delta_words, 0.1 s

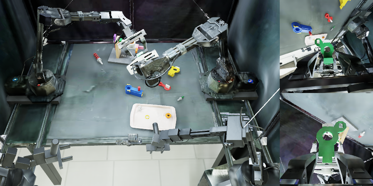R 9 778 896, -6 45 89, -86 43 -27, 34. L 3 800 935, 50 64 -58, 86 -42 28, 59. Camera 1017, 0 76 65, 100 0 0

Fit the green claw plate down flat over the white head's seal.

R right 0 tipaway 0 close 34 L right 3 down 2 near 3 tipaway 0 open 1
